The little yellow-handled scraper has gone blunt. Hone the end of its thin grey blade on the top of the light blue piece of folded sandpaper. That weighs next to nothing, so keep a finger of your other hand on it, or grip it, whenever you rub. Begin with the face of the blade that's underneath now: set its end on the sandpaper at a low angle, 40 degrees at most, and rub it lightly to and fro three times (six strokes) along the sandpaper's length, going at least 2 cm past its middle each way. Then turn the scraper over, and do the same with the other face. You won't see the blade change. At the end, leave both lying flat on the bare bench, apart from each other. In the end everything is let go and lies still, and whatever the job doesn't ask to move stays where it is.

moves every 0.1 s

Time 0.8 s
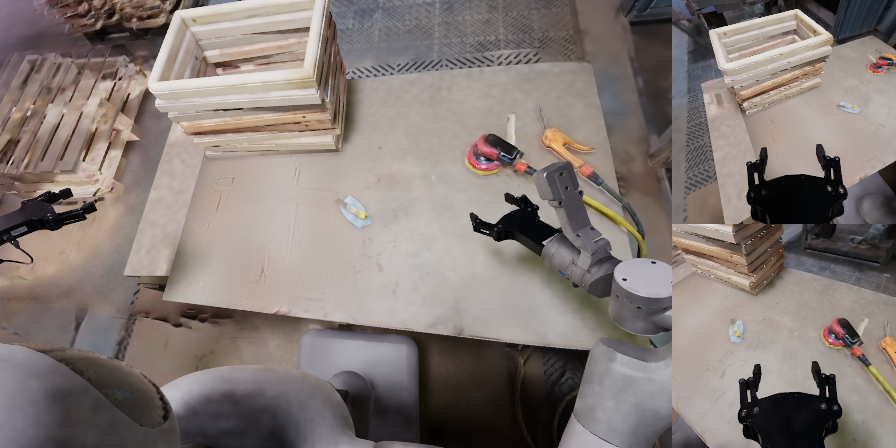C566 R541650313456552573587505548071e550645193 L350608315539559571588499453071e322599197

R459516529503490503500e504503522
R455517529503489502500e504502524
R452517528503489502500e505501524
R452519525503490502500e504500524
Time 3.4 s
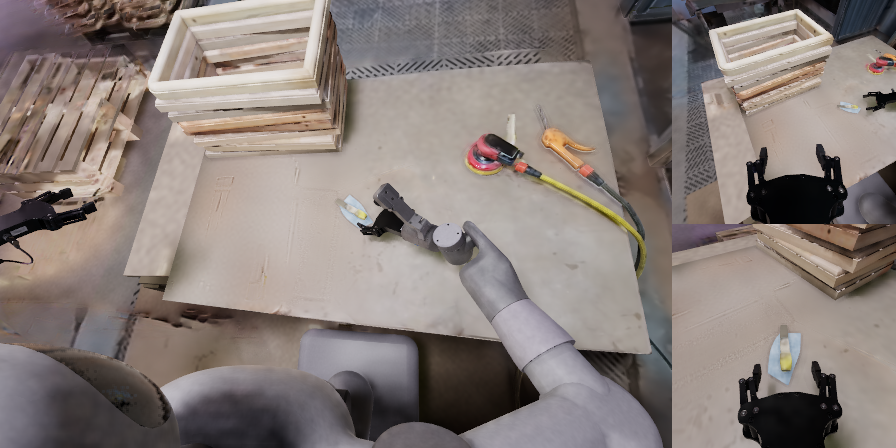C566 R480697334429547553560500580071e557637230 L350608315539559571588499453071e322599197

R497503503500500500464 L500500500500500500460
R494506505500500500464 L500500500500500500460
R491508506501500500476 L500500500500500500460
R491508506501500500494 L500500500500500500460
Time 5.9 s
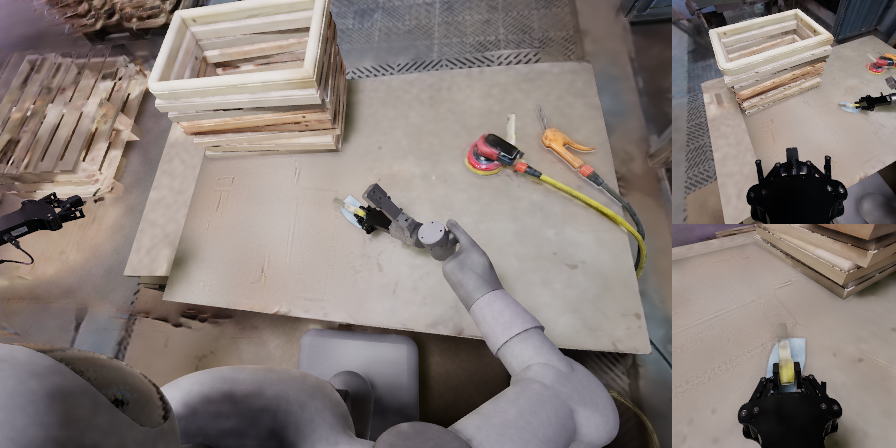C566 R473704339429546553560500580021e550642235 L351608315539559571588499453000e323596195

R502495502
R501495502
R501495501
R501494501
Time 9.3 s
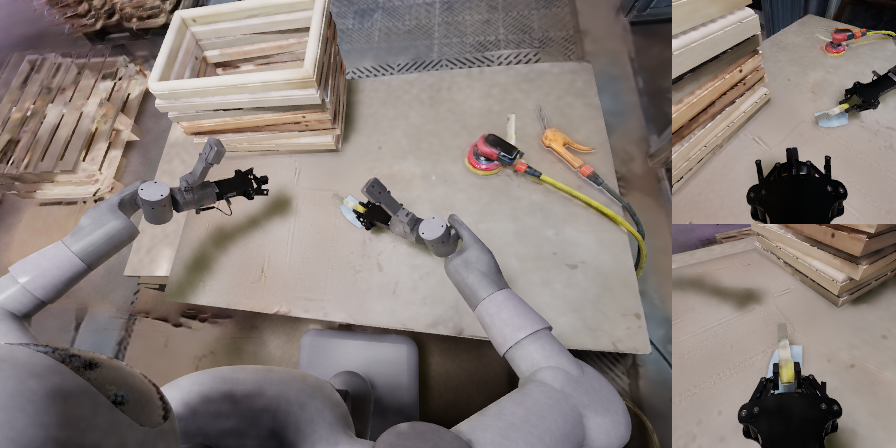C566 R473698339429546553560500580021e552640235 L421672351569556545556498417000e333603262

L575561479500512500500e538521542
L570553475501511499500e538520536
L561545473501511499500e537518529
L552537472501510499500e533516522
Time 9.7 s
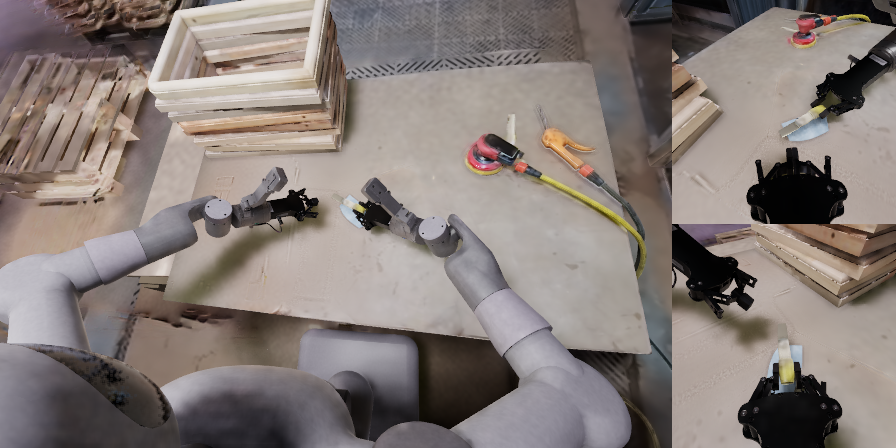C566 R473698339429546553560500580021e552640235 L448691342576554535542499409000e348611276

L542528476501507499500e528513516
L531520481501506499500e521510511
L518511488500504499500e513506506
L507506495e505503502
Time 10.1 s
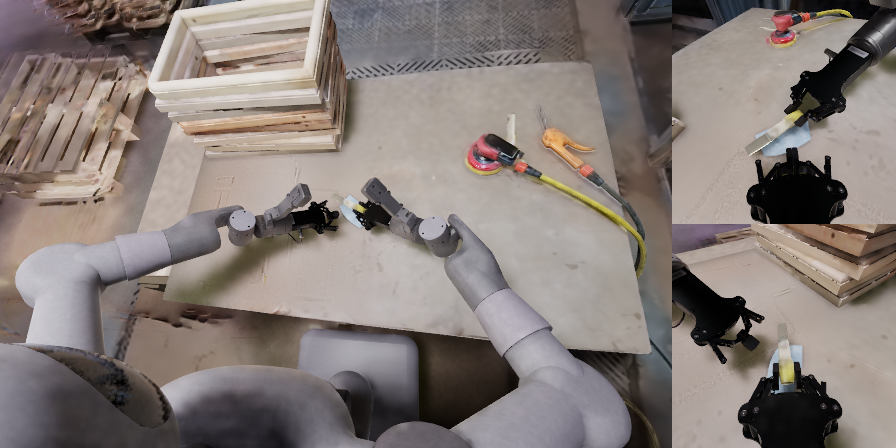C566 R473698339429546553560500580021e552640235 L459698336579553530536500407000e355614280

L502502499
hold
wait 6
R504499501499499498490 L504502500
R507497501498498495490 L507503500
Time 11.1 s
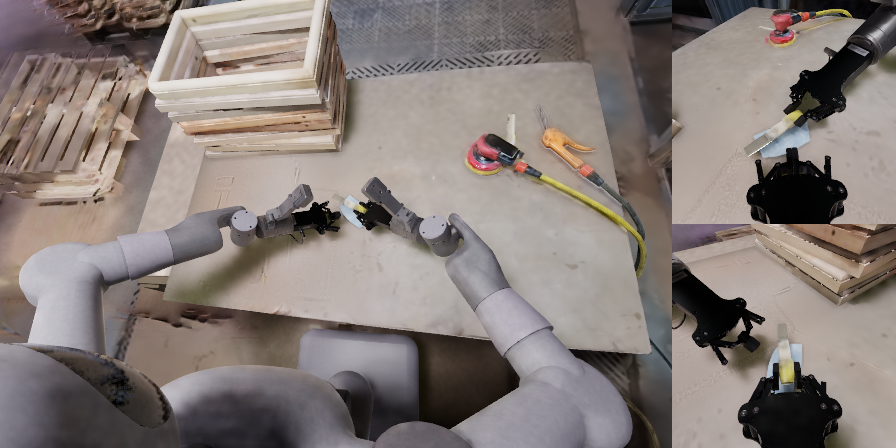C566 R474698339430548552560500580021e552639236 L460699335579553530535499406000e356615280

R509493503496495491490 L508505500
R509490504495493488490 L507505501
R509486509495493487490 L507506500
R507486509495493487490 L507505500
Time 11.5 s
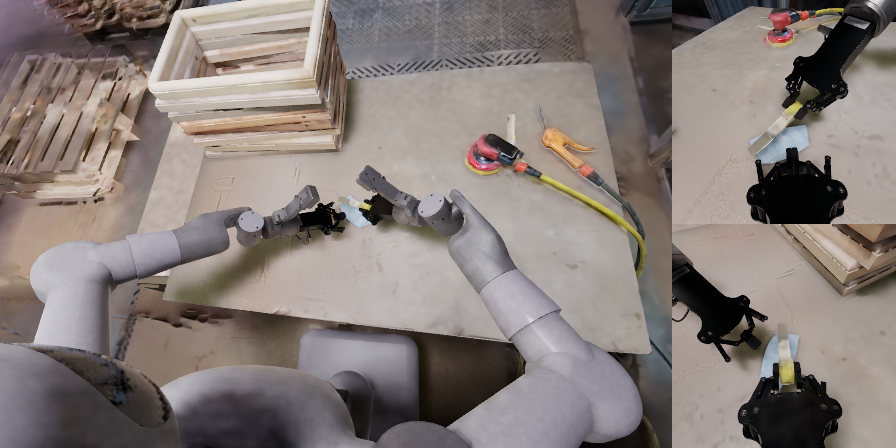C566 R478696340435564541552498586021e554634241 L463701335579553530535499406000e359617281

R503489508498495492490 L504504500
R502490507498495493490 L503504501
R504494504495495490490 L504505501
R502491507497496492490 L504504500
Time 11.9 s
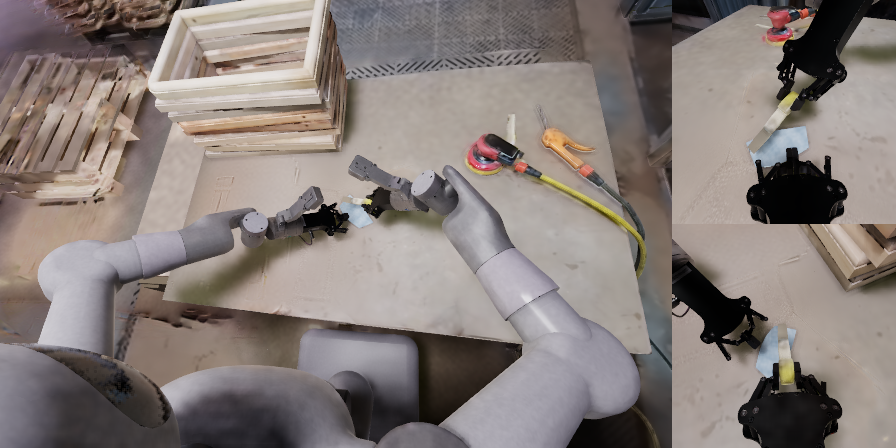C566 R480693342441574533545497589021e552629248 L465703335579553530535499406000e361618282

R501491507498495493490 L504504501
R503494505496495491490 L504504501
R502492507497496491490 L504504500
R500492507497495492490 L503504500
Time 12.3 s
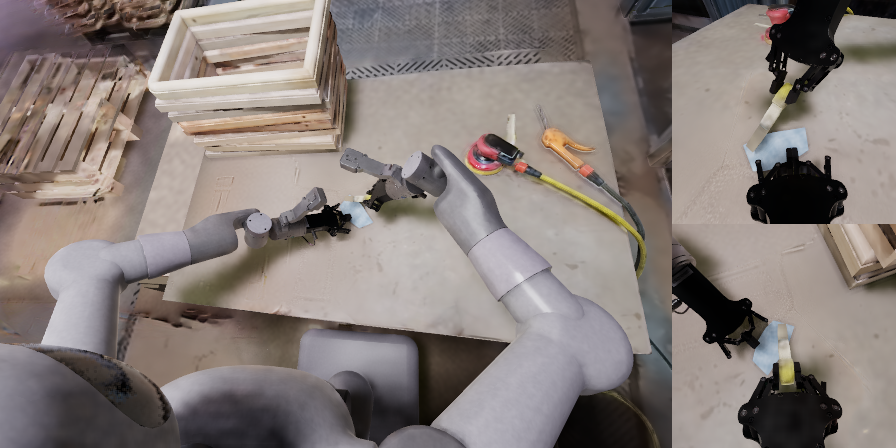C566 R481691343447581526540497592021e550625254 L466704335579553530535499406000e362619282

R500494506496495492490 L503505501
R500494507497496492490 L503505501
R499495505499497495490 L502503500
R500497503499498497490 L502502500
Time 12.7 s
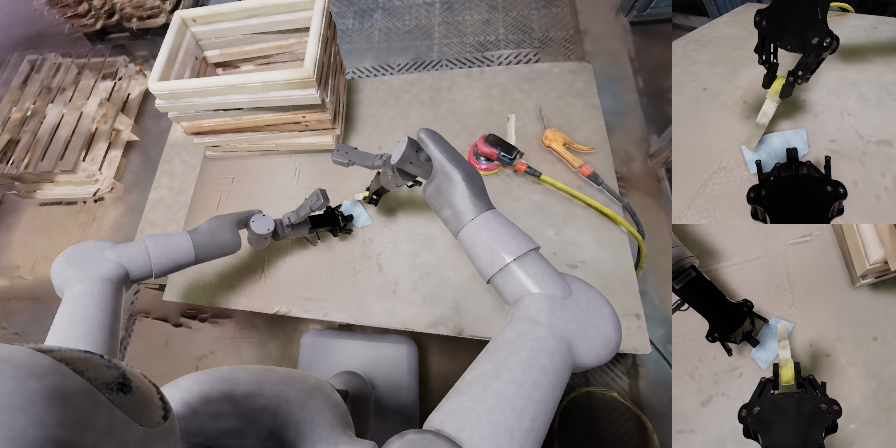C566 R481690345455587519534497594021e546621261 L468706335579553530535499406000e364621282

R502500502499498497490 L502503500
R501500503499498496490 L503504500
R500500502499499497490 L502504500
R500500501 L501503500
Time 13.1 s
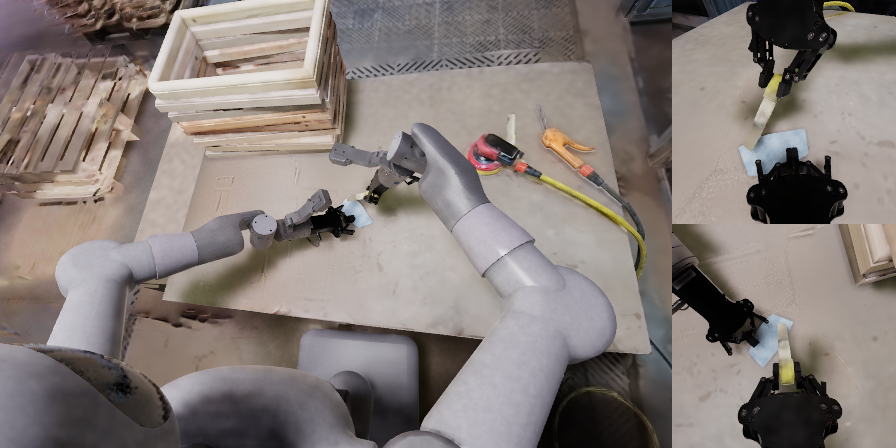C566 R481690345457589517532497595021e545620263 L469707335579553530535499406000e365622282

R502502500 L501504501
R503503500 L502504501
R503505499 L502504500
R503506499 L501504500
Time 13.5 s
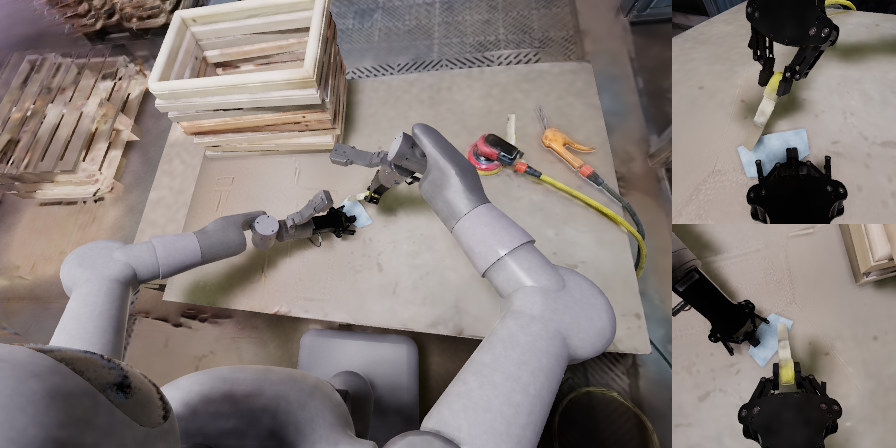C566 R482691345457589517532497595021e545620263 L469709336579553530536499407000e366623282

R503505499 L500503500
R502503500 L500503499
R501504500 L500504499
R501503500 L500504499
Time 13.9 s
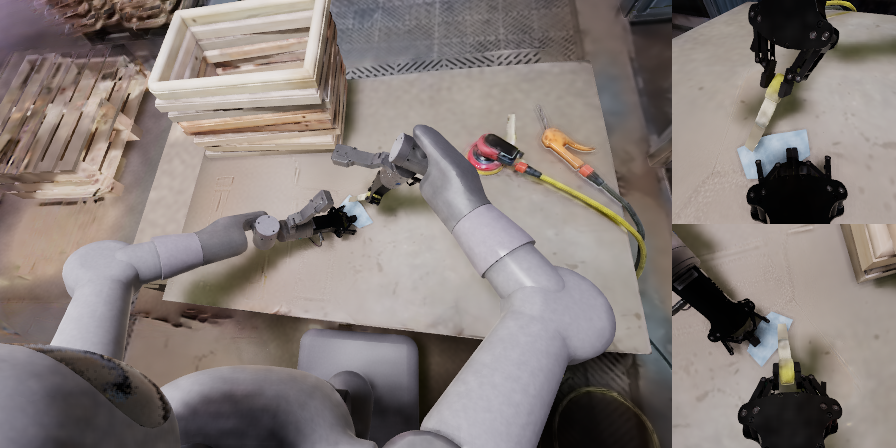C566 R482692345458589517532497595021e545620262 L470709336580552530536499407000e367623282

R500502499 L499504499
L498504498
L498504498
L498504498
L498503498
L498503498
L498503498
L499503498
L499503499
L499503499
L499503498
L499503498
L499502499
L499502499
L499503498
R500504500 L499503498
R500507500500499501490 L499502499
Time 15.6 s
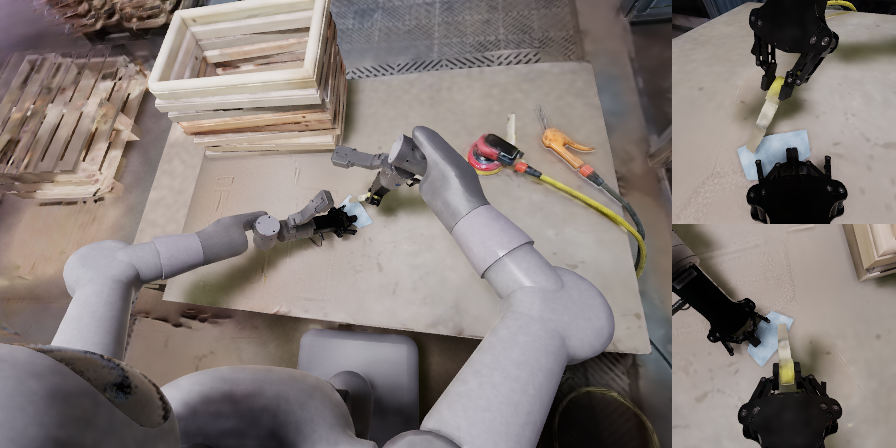C566 R482693345458589517531497595021e545621262 L470709336580552530536500407000e367623282

R501507499 L499502499
R501506499 L499503498
R502506499499500499490 L499503498
R503508500499500498490 L499502499
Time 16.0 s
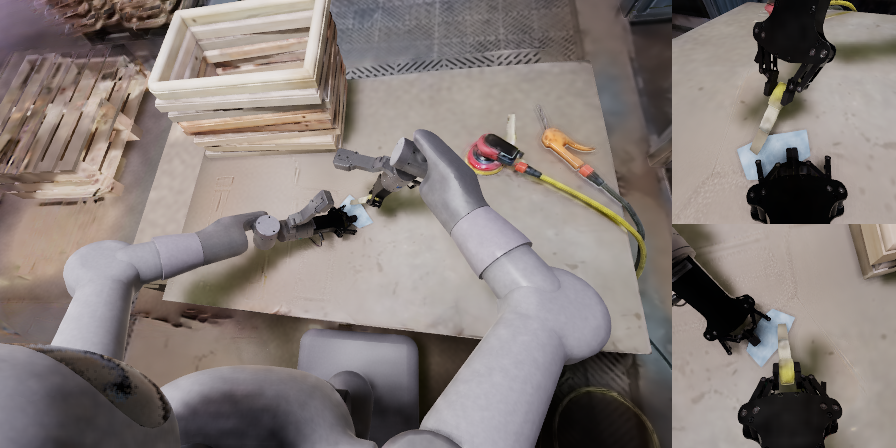C566 R483696345458589516531498595021e544622262 L470709336580552530536500407000e367623282

R506506495 L499502499
R509505490499500498490 L499503498
R509504491 L499503498
R509503492 L499502499
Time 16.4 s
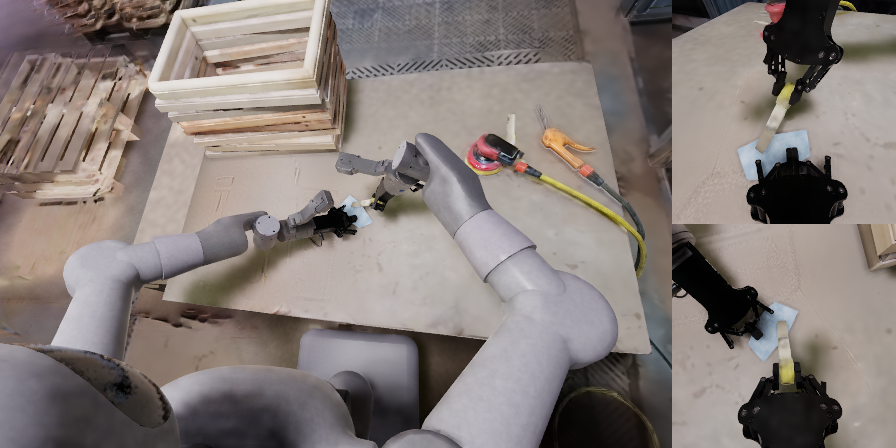C566 R485697342459590515531498595021e546621261 L470709336580552530536500407000e367623282

R510503489 L499502499
R512502487 L499503498
R511502487499500499490 L499503498
R508501493 L499502499
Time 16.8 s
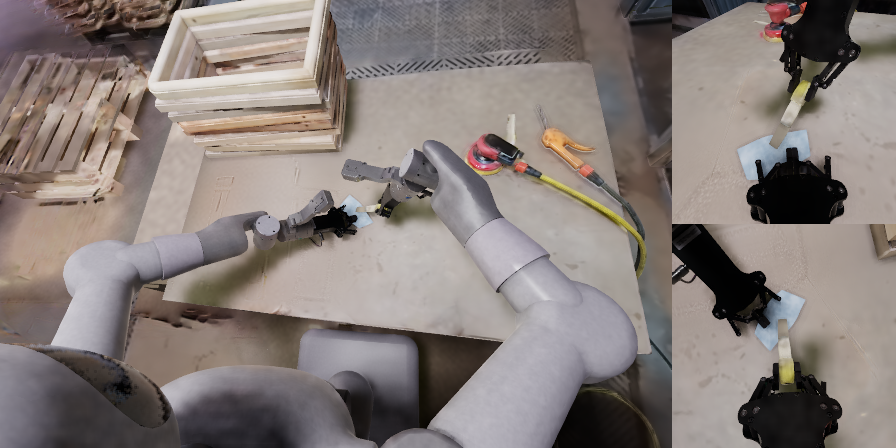C566 R489697338460590515531498595021e550621257 L470709336580552530536500407000e367623282

R507501493 L499502499
R509501489 L499503498
R511501488 L499503498
R511501488 L499502499
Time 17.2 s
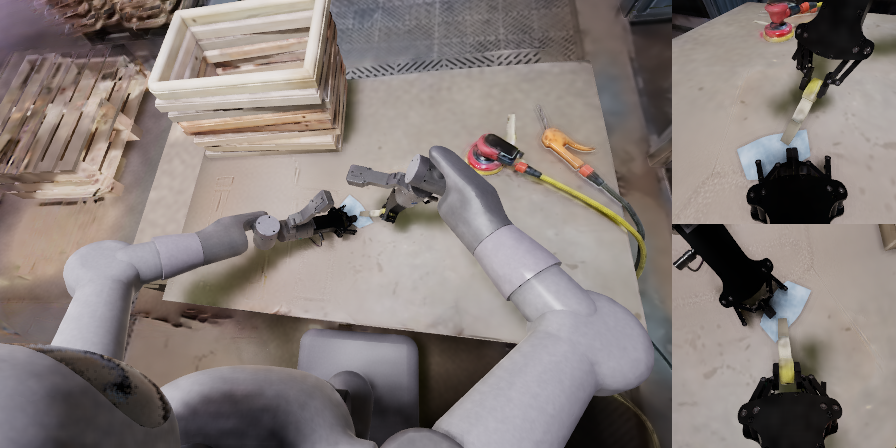C566 R492698334460591514530498595021e553621254 L470709336580552530536500407000e367623282

R510501489500501499490 L499502499
R507501493 L499503498
R504500497 L499503498
R499500503 L499502499
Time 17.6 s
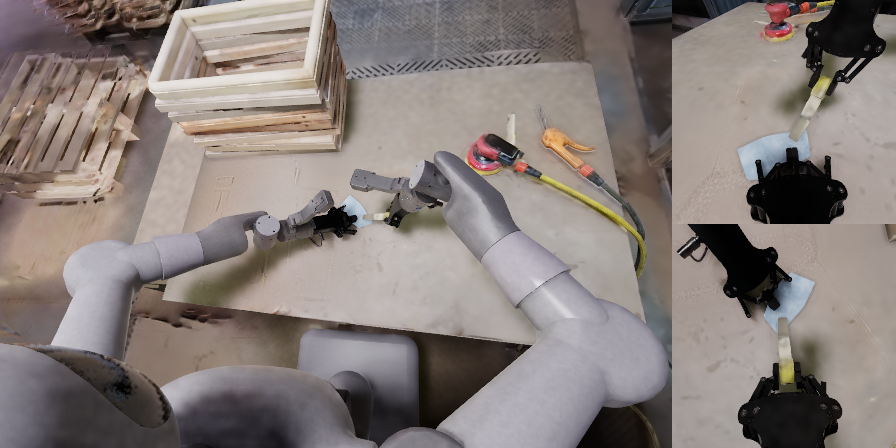C566 R494698332461591515531498595021e554621252 L470709336580552530536500407000e367623282

R495501509 L499502499
R492500512 L499503498
R491500512 L499503498
R491500513 L499502499
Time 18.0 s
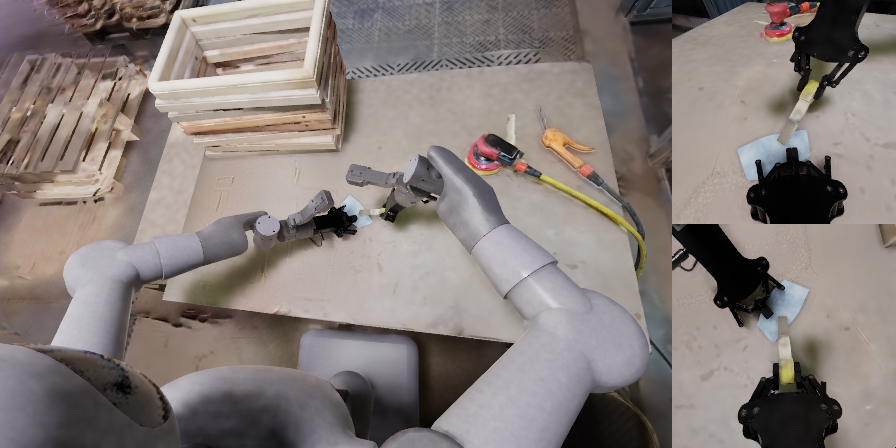C566 R491699336461591515531498595021e551621256 L470709336580552530536500407000e367623282

R491500512 L499502499
R491499512500500499490 L499503498
R491499512 L499503498
R491499513 L499502499
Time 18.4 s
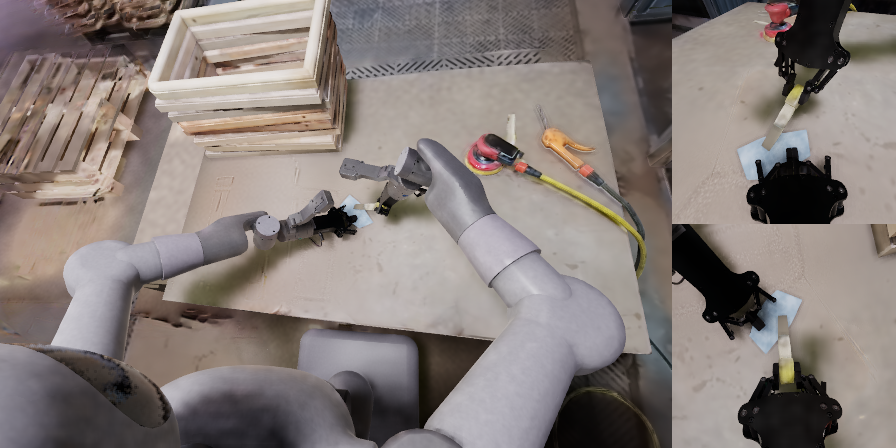C566 R487699341462591515531498595021e547622260 L470709336580552530536500407000e367623282

R491500513 L499502499
R492499511 L499503499
R495499506 L499503498
R499499503 L499502498
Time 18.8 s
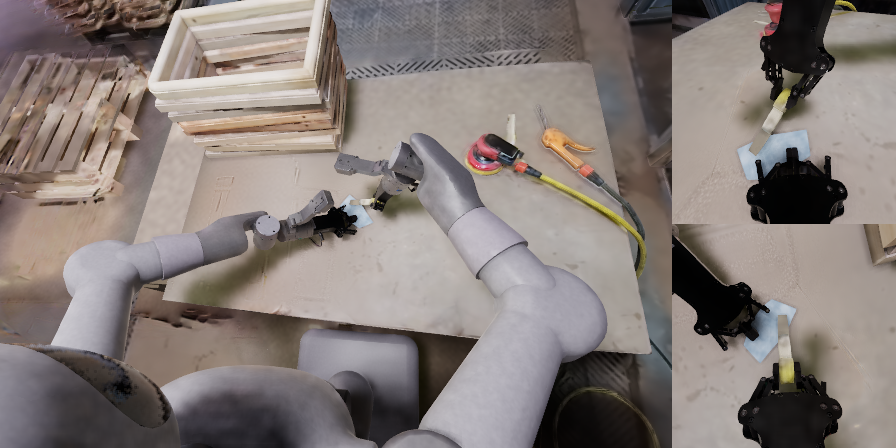C566 R485700344462591515531498595021e543622263 L470709336580552530536500407000e367623282

R504500497500499499490 L499502499
R508501492499499498490 L499503499
R508501493 L499503498
R508501492 L499502498
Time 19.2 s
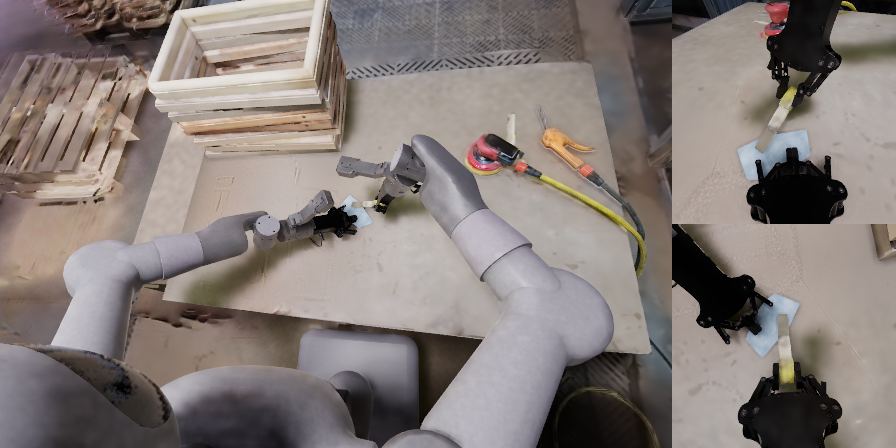C566 R486700342463592514530498595021e544622262 L470709336580552530536500407000e367623282

R509501490 L499502499
R511502488 L499503499
R511501488 L499503498
R507501492 L499502499
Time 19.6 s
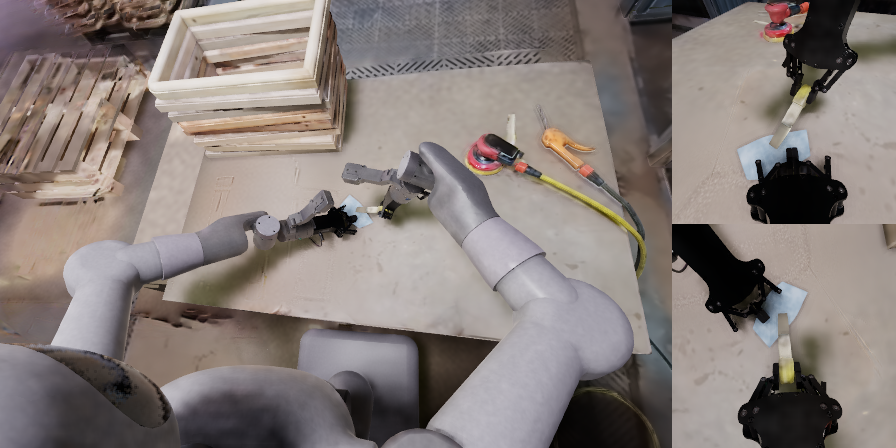C566 R490700337464592514530498595021e549621258 L470709336580552530536500407000e367623282

R507500493 L499502499
R509500490500501499490 L499502498
R511501489 L499502499
R510501488 L499502499
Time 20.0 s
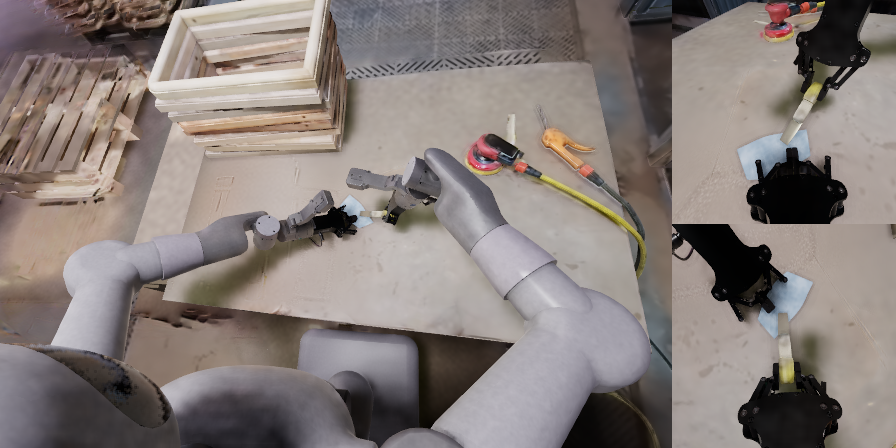C566 R493701333465593514531497595021e552621255 L470709336580552530536500407000e367623282

R510501489 L499502498
R507501493 L499502498
R504500497 L499503499
R498500504 L499503499
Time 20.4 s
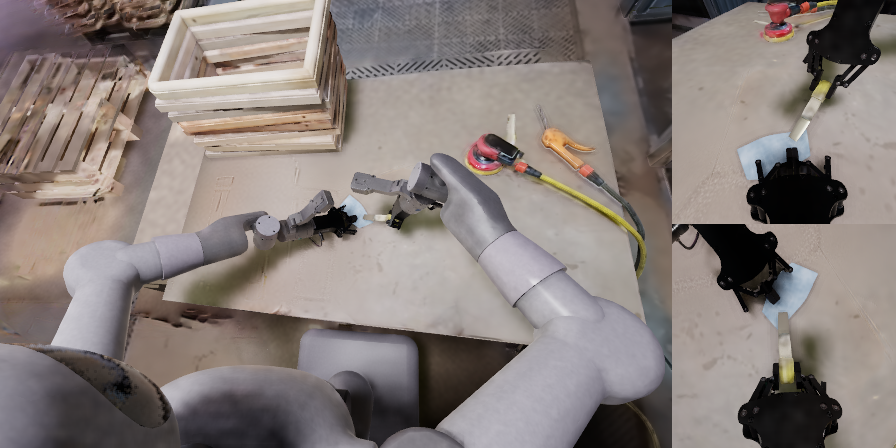C566 R495701331465593514531498595021e554621253 L470709336580552530536500407000e367623282

R494500509 L499502499
R491499512 L499502498
R491499512 L499502498
R491499513500500499490 L499502499
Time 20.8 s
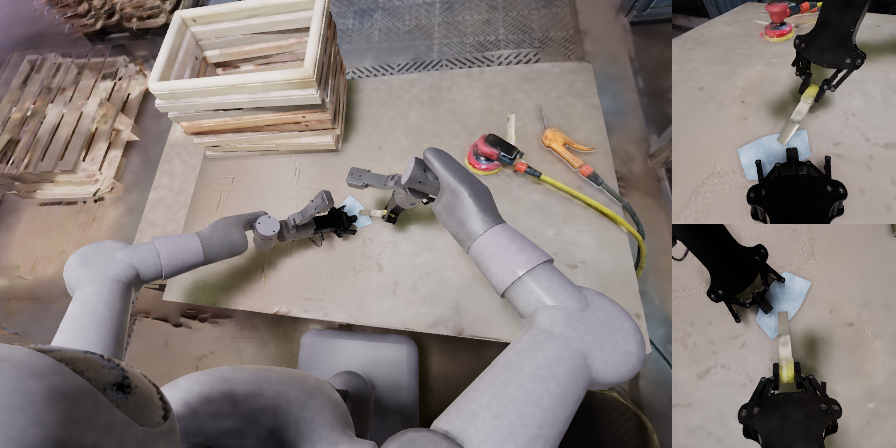C566 R492701335465593514531498595021e551621256 L470709336580552530536500407000e367623282

R491499513 L499503499
R491499512 L499502499
R491500512 L499502499
R491500513 L499502498
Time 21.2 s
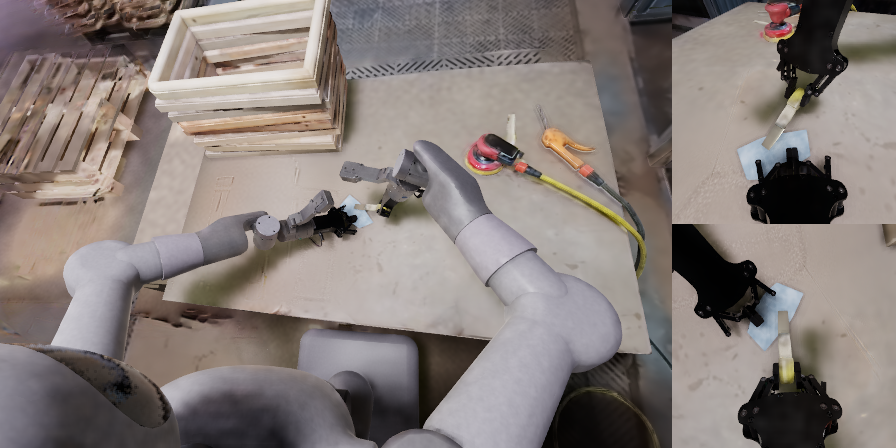C566 R489702340466593514531497595021e546622261 L470709336580552530536500407000e367623282

R490499513 L499502499
R492499511 L499502499
R495499506 L499502498
R498499503 L499502499
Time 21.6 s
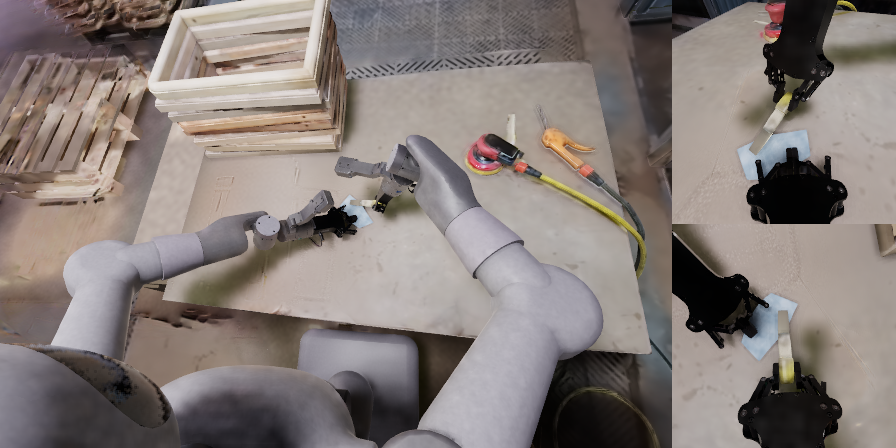C566 R486702344466593514531497595021e542622263 L470709336580552530536500407000e367623282

R504500497499499499490 L499503499
R508501492 L499503498
R507501494 L499502499
R508501493500501499490 L499502499
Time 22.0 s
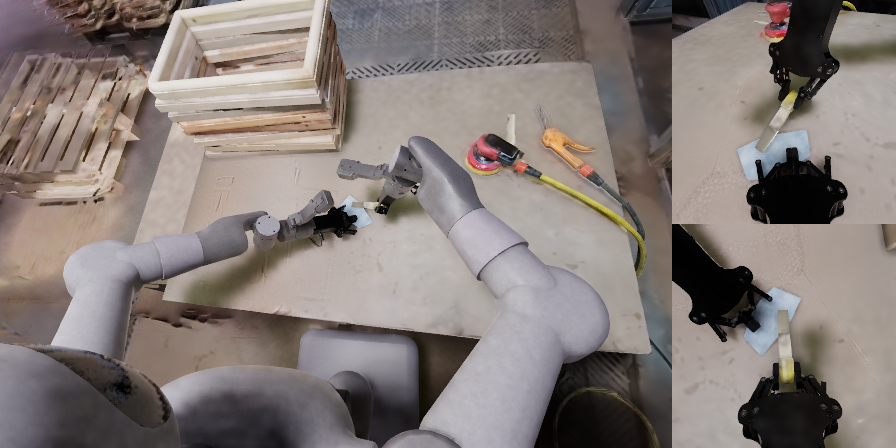C566 R488702342467593513530498595021e544622262 L470709336580552530536500407000e367623282

R509501490 L499502498
R511502487 L499502499
R511501487 L499502499
R507501493 L499502498
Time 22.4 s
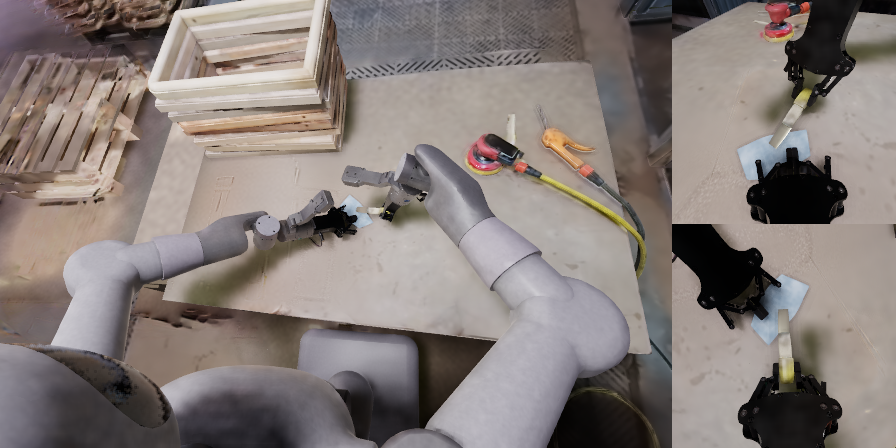C566 R491703337467594513531497595021e548622259 L470709336580552530536500407000e367623282

R507501493 L499502499
R508500490 L499502499
R510501488 L499503498
R510501489500500499490 L499502499
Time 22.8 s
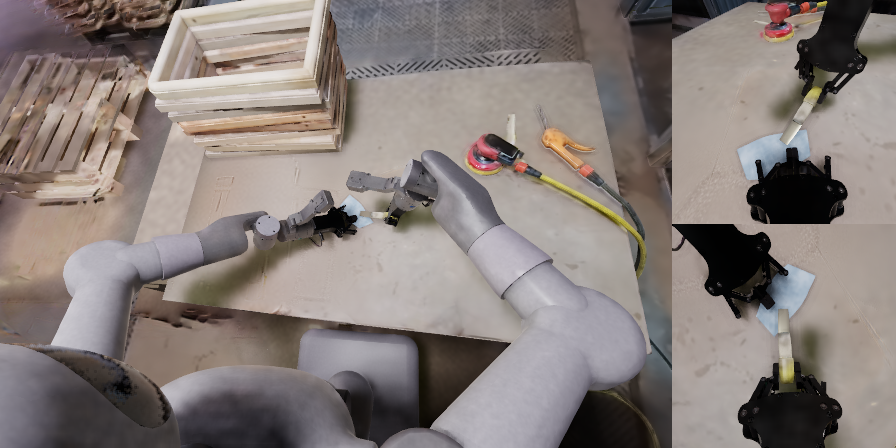C566 R494703333468594513531497595021e551621256 L470709336580552530536500407000e367623282

R510500490 L499502499
R507500493 L499502498
R504501497 L499502499
R498501503 L499502499
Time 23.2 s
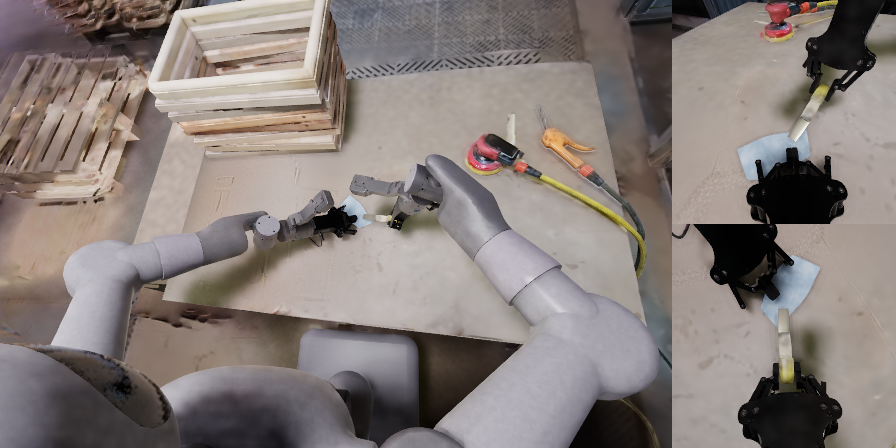C566 R496703331468594513530497595021e553621254 L470709336580552530536500407000e367623282

R494501508 L499502499
R492500512 L499502499
R491499513 L499502498
R491499513 L499503498
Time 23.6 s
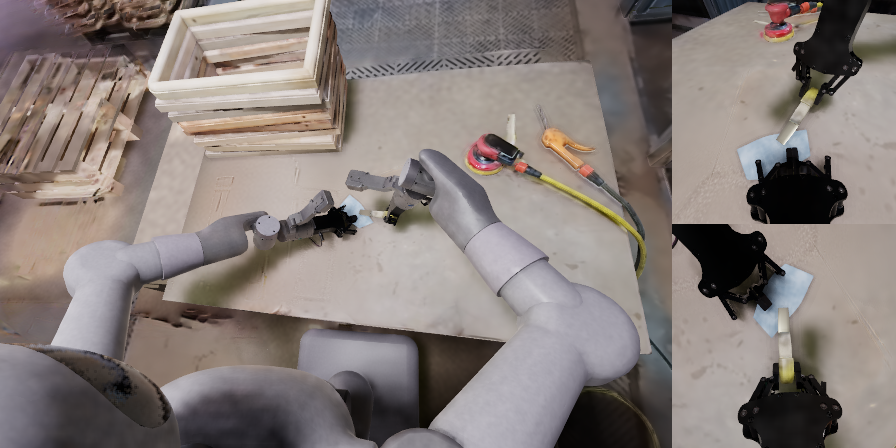C566 R493704335468594513531497595021e549622257 L470709336580552530536500407000e367623282

R491499512499500499490 L499502499
R491500512 L499502499
R490499513 L499502499
R491500512 L499502499
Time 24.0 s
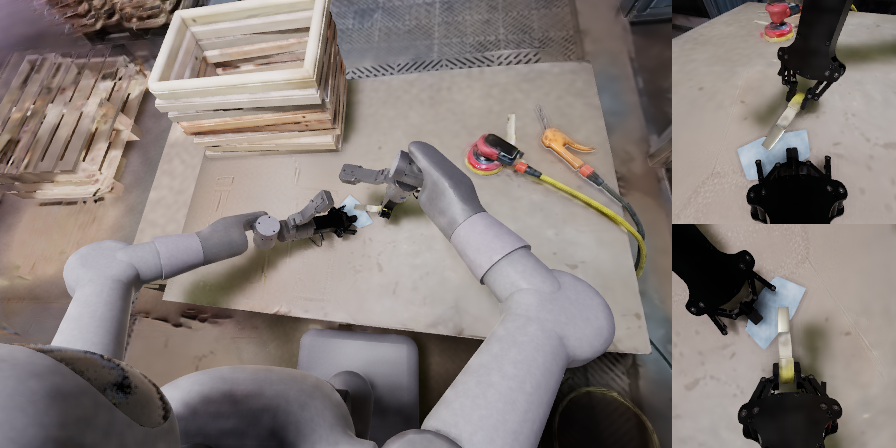C566 R490704339469594512531498595021e545622262 L470709336580552530536500407000e367623282

R492500511 L499502499
R493499510 L499503499
R495499507 L499502499
R497499504 L499502499
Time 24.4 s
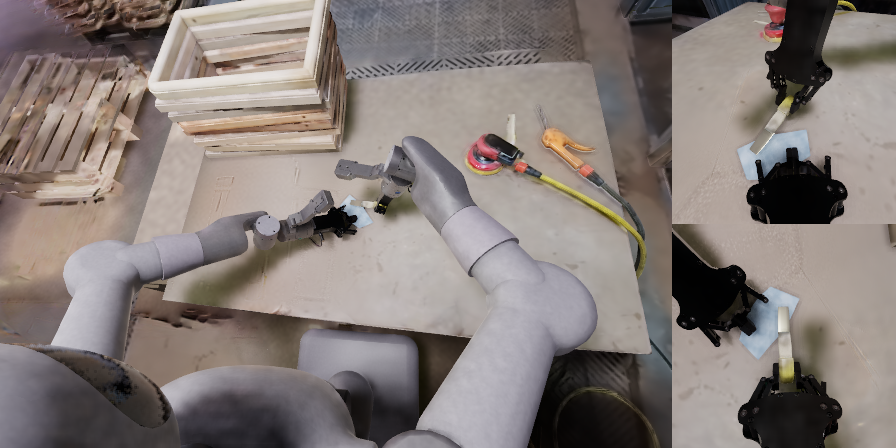C566 R487705343469594512531498595021e541622265 L470709336580552530536500407000e367623282

R499499503 L499502498
R500497502 L499502499
R500495501 L499502499
R502489500 L499502499
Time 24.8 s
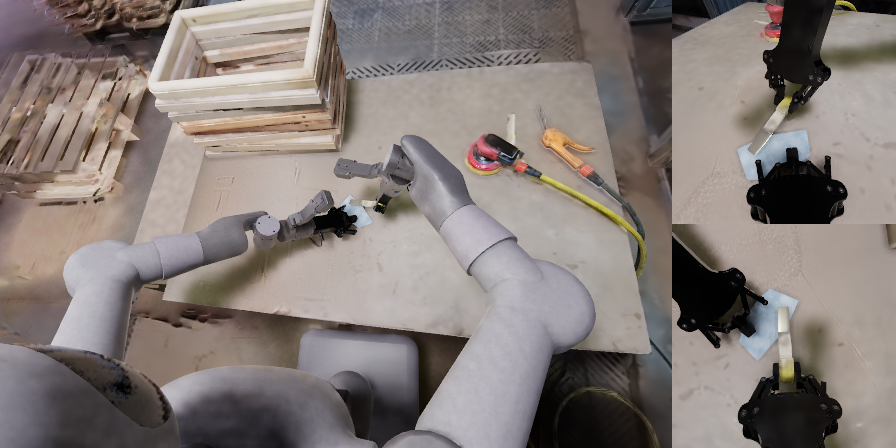C566 R486704344469594512531498595021e540622265 L470709336580552530536500407000e367623282

R504485500 L499502499
R504487501 L499503498
R504487500 L499502499
R505485499 L499502499
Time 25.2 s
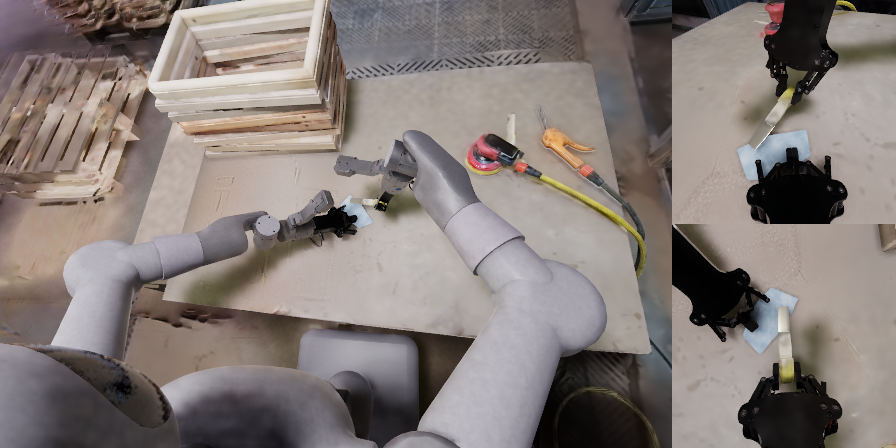C566 R488699343470595512531498595021e543620264 L470709336580552530536500407000e367623282

R506484500 L499502499
R503489501 L499502499
R501495501 L499502498
R500497501 L499503499
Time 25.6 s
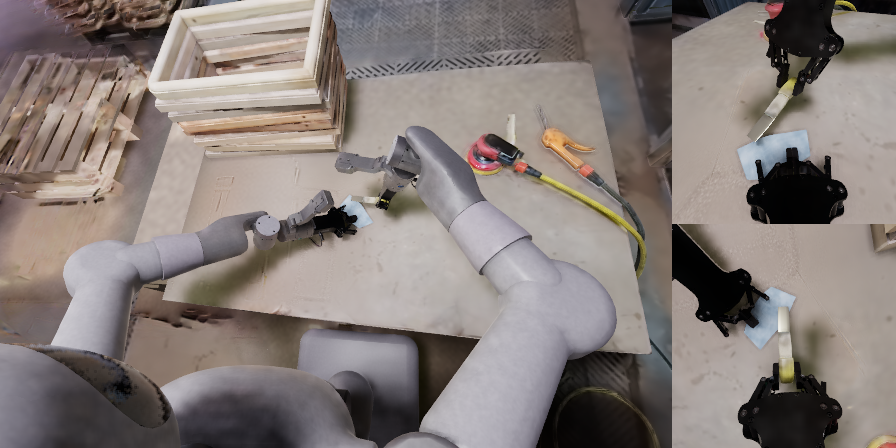C566 R489696343469594512531498595021e544618264 L470709336580552530536500407000e367623282

R500498501 L499502499
R500498501 L499502499
R500498501 L499502499
R501498501 L499502499
L499502499
L499502499
L499502499
L499502499
L499502499
L499502499
R499496499500501501490 L498499498
R499493499499502502490 L497496498
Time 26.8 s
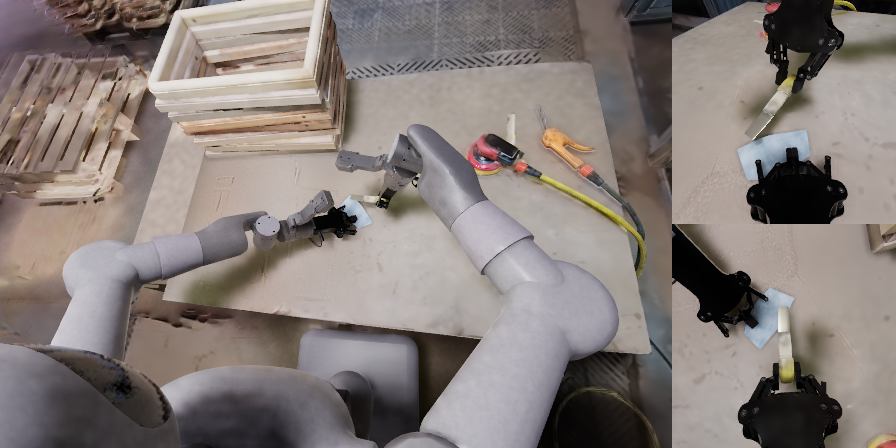C566 R489695343468594512532498595021e545618263 L470709335580553530536499407000e367623282

R497493498497506506490 L497493499
R494493498496510510490 L498491502
R495497497496512511490 L499488503499498497500
R495499495495513512490 L500485504497497494500
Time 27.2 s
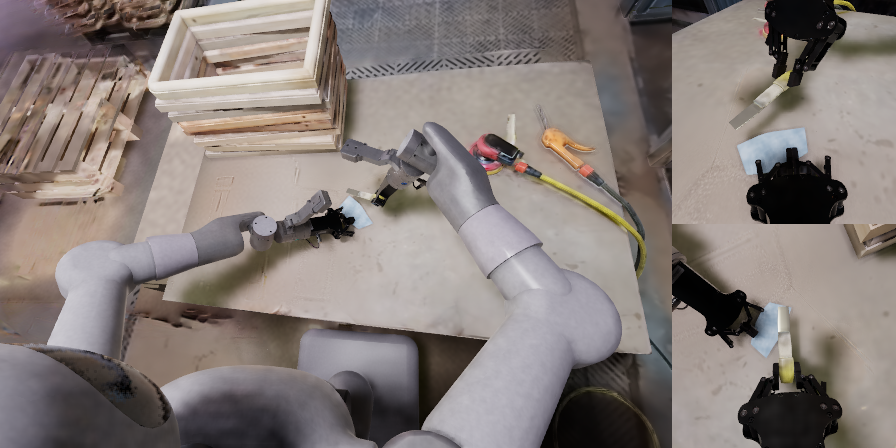C566 R486691342456589513545509589021e546621261 L468707334580553529537496407000e365622282

R494500494495513513490 L500485504494495490535
R493500495495512512490 L500486503491494487535
R493501494494512512490 L498487503489493487527
R492500494494512512490 L497487505489493487509
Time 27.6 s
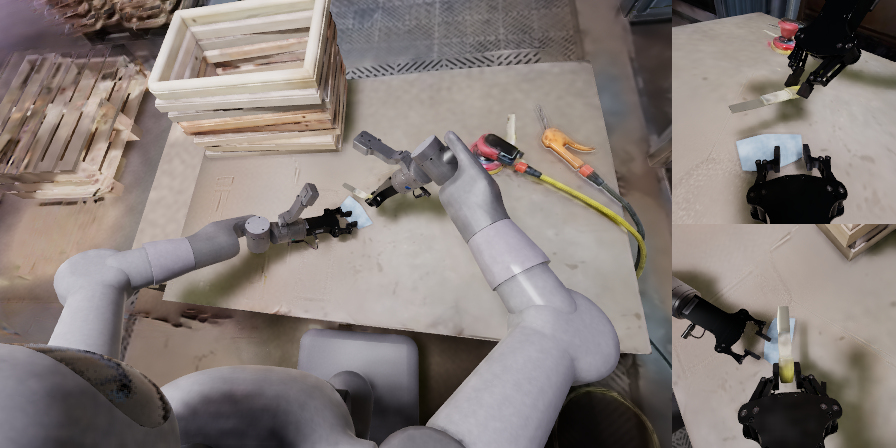C566 R483689341443580516557525578021e548626256 L468704334585544529542476412033e362625279

R493502494494512512490 L498487505489493486500
R492502494495512513490 L497487505489493486500
R493502494495512512490 L497487505490493487500
R493503493494512512490 L496487505490492487500
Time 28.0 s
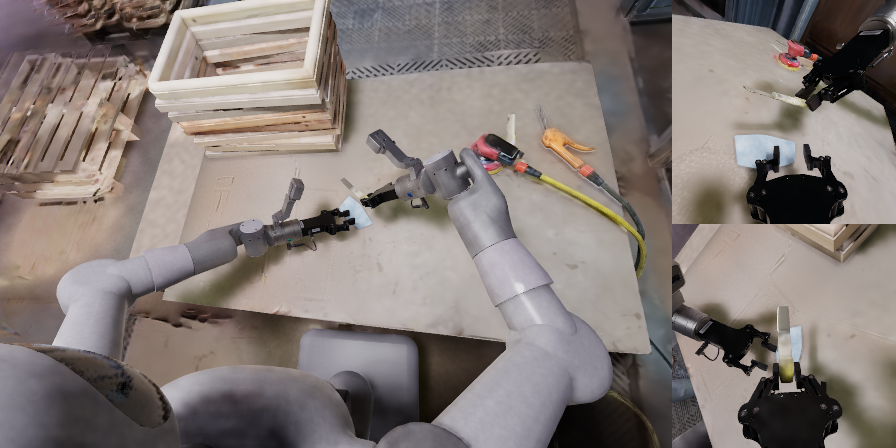C566 R480688340432570523564541565021e549633249 L467700334589533530543453423034e359629276

R491502493494512513490 L496487504490492486500
R491503493494512512490 L496488504489493486500
R490503492494512512490e500515481 L496488505489493487500
R490503492494512513490e500514480 L495488505490493487500
